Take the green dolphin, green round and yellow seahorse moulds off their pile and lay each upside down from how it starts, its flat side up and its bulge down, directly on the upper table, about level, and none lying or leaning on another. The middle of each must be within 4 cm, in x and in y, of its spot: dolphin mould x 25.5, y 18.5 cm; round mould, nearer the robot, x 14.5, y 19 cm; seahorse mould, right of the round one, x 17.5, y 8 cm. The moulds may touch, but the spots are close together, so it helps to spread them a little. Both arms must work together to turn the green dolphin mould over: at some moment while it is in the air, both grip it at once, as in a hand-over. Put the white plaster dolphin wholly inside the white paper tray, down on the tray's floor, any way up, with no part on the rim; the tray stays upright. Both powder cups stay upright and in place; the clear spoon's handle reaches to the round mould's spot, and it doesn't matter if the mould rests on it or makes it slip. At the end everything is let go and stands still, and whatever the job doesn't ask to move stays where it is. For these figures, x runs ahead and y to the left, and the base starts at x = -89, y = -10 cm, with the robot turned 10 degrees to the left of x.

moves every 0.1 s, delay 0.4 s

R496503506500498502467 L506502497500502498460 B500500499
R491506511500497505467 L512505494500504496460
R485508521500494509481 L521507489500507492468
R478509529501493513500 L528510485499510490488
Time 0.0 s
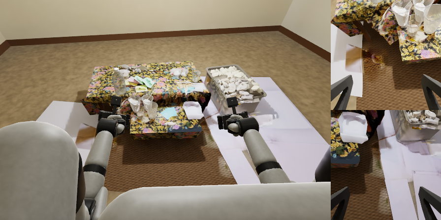C546 R582655386513567573598479502089e572600271 L440652385484564575597523501089e452600267

R481505525501494511500 L524509487499508492500
R480504526501494511500 L523509487500508492500
R480508529501493512500 L527508487500509490500
R480507528501493512500 L527509486499509491500
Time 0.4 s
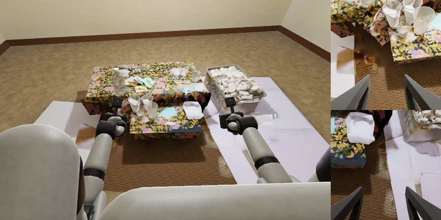C546 R579659391504569572599487508055e572597276 L445653383495564576599515495043e452601265

R477504530502493512500 L527510485500510491500
R473499528503493511500 L529508485500510490500
R469499524502493508500 L518510490500506494500
R481505515500496504500e487516509 L506512494
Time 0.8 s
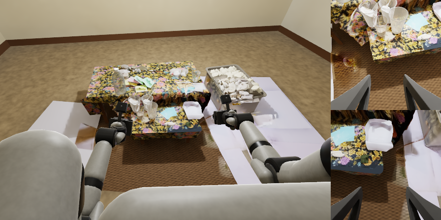C546 R572664400486568572599503516056e568589289 L455656379512564576599501483042e451603259

R492513507499498504500e492519506 L509513493499504497500
R491512508499497505500 L509510494499503497500
R482510511501496507500 L516512491499506495500
R486506514502496506500 L510511493500504496500
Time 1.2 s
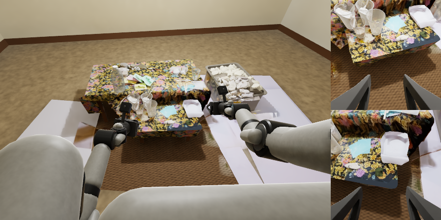C547 R569661412471564572596514526056e568581304 L469655375525561576597491475042e456608254

R491510510499497504500 L504512494
R487510510501497506500 L511513492499504496500
R489508511501497505500 L511511494500504496500
R494511509499497504500 L504511495
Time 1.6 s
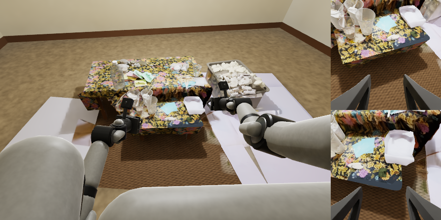C547 R567656410466563570594519529056e567579302 L474648369533559574594485469042e454608248

R491508510501498505500 L507511494499503498500
R492507509501498505500 L508510495499503498500
R496510506498498504500 L503509498
R490509509501498505500 L512510494500505495500
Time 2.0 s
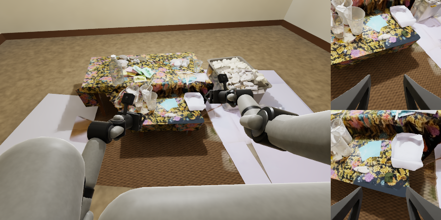C546 R561647414461561569592524531056e562574304 L475638369541557572591481464042e448607250

R491506510502498505500 L513508494501505495500
R495509506499497504500 L506509496
R498508504498497502500 L499507500
R492507508502498504500 L512509495500504496500
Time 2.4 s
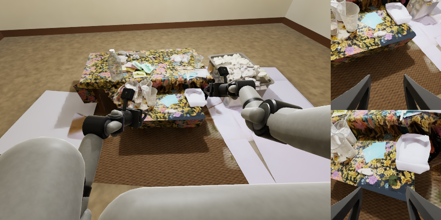C546 R559636418456559568590528534056e563568307 L478628367545556570589477461042e448604250

R493509507501499504500 L512506496501504496500
R495509505499498503500 L506507498
R496508504498498502500 L499505502
R494504507500498503500 L506505499501502497500
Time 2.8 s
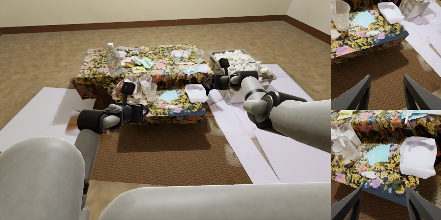C546 R557632421451556567587532537056e564568308 L482625364549554568587473458042e449609250

R496507506499498503500 L506505499
R496510504499498503500 L512508495500503496500e497528508
R497508504500498503500 L516507494501505494500e495528508
R497507504500498503500 L515510493500505495500
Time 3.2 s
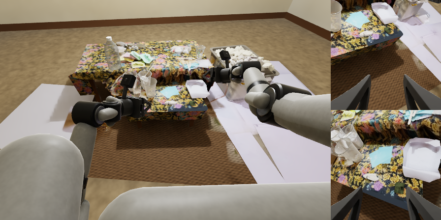C547 R556620424449555566586535537056e562561310 L484613365555552566584471454042e446605254

R497507504 L511511494500504496500
R497506503 L511506496501504496500
R497505501 L507505498501502498500e493513505
R498504500 L505504498500502498500e490505503
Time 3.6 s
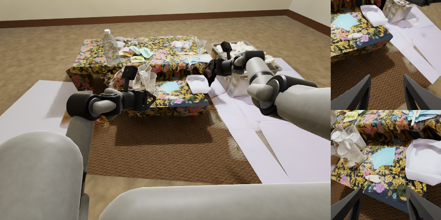C546 R552610425446554564584537540056e561555311 L488603362561547563579465450042e446603256

R500499502e500514499 L504505499500502499500
Re499515498 L505505498500502498500
R496506497 L506505497499502497500
R497508496 L508505496499503498500
